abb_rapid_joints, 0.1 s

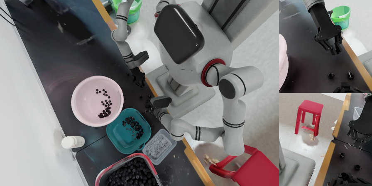R joints 12 89 -138 -94 -94 -44 84, 173 -43 39, -4 70 -71, 92 31 25, 15. L joints -7 -93 126 98 105 56 -90, 196 64 47, 1 -65 -76, -92 29 -26, 0. Camera 346 219 1046, -13 -22 -97, -86 50 0
T_ROB_R: MoveAbsJ [12.1,89.3,-137.9,-93.9,-94.1,-44.5,84.3], vmax, fine, tool0;
T_ROB_R: g_MoveTo 15.2;
T_ROB_L: MoveAbsJ [-6.7,-93.4,125.6,98.2,105.1,56.0,-89.5], vmax, fine, tool0;
T_ROB_L: g_MoveTo 0.3;

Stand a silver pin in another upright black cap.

T_ROB_R: MoveAbsJ [10.7,91.2,-135.7,-88.0,-85.4,-46.8,79.2], vmax, fine, tool0;
T_ROB_R: g_MoveTo 8.6;
T_ROB_L: MoveAbsJ [-3.7,-95.3,122.3,92.4,97.3,56.5,-82.9], vmax, fine, tool0;
T_ROB_L: g_MoveTo 0.0;
